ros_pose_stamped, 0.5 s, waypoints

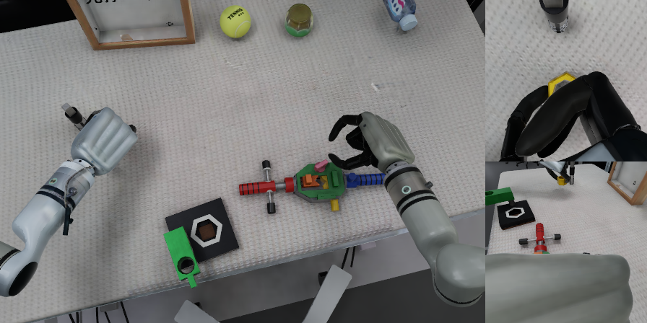R 373 -156 83, 27 82 -50, 95 -31 1, 24, tips -16 97 109, -32 119 133, -29 87 77, -41 86 60, -60 81 54. L 488 247 43, 22 15 -97, 55 -84 0, 37, tips 18 92 116, 42 122 139, 36 84 80, 49 85 63, 64 81 53. Camera 154 62 770, 31 -8 -95, -22 -98 0
right_pose: {position: {x: 0.3733, y: -0.1563, z: 0.0828}, orientation: {x: -0.701, y: -0.510, z: -0.405, w: 0.290}}
right_gripper: {position: 0.0241}
right_thumb: {thumb_x: -0.0163, thumb_y: 0.0969, thumb_z: 0.1091}
right_index: {index_x: -0.0322, index_y: 0.1185, index_z: 0.1333}
right_middle: {middle_x: -0.0287, middle_y: 0.0870, middle_z: 0.0775}
right_ring: {ring_x: -0.0409, ring_y: 0.0860, ring_z: 0.0601}
right_little: {little_x: -0.0599, little_y: 0.0806, little_z: 0.0543}
left_pose: {position: {x: 0.4875, y: 0.2467, z: 0.0431}, orientation: {x: -0.950, y: -0.284, z: -0.126, w: 0.039}}
left_gripper: {position: 0.0372}
left_thumb: {thumb_x: 0.0182, thumb_y: 0.0917, thumb_z: 0.1155}
left_index: {index_x: 0.0421, index_y: 0.1217, index_z: 0.1394}
left_middle: {middle_x: 0.0355, middle_y: 0.0842, middle_z: 0.0804}
left_ring: {ring_x: 0.0486, ring_y: 0.0854, ring_z: 0.0634}
left_little: {little_x: 0.0641, little_y: 0.0811, little_z: 0.0531}

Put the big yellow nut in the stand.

right_pose: {position: {x: 0.3733, y: -0.1563, z: 0.0827}, orientation: {x: -0.702, y: -0.510, z: -0.405, w: 0.290}}
right_gripper: {position: 0.0303}
right_thumb: {thumb_x: -0.0161, thumb_y: 0.0973, thumb_z: 0.1084}
right_index: {index_x: -0.0322, index_y: 0.1177, index_z: 0.1331}
left_pose: {position: {x: 0.4150, y: 0.1555, z: 0.0532}, orientation: {x: -0.974, y: -0.184, z: -0.129, w: 0.029}}
left_gripper: {position: 0.0000}
left_thumb: {thumb_x: 0.0183, thumb_y: 0.0916, thumb_z: 0.1157}
left_little: {little_x: 0.0642, little_y: 0.0811, little_z: 0.0532}
